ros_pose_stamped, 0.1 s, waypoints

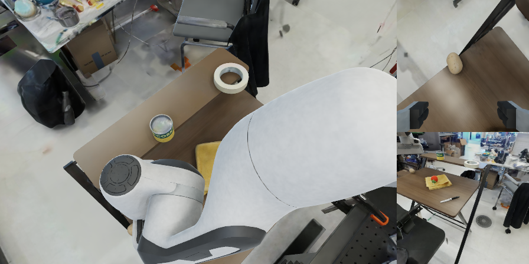R 528 348 140, 0 2 -100, 82 -57 -2, 78. Camera 349 324 812, 36 -29 -89, -64 -77 -1
pose: {position: {x: 0.5282, y: 0.3485, z: 0.1398}, orientation: {x: -0.886, y: -0.463, z: -0.004, w: 0.011}}
gripper: {position: 0.0780}

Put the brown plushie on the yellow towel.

pose: {position: {x: 0.5427, y: 0.4063, z: 0.0989}, orientation: {x: -0.845, y: -0.535, z: 0.002, w: 0.002}}
gripper: {position: 0.0776}
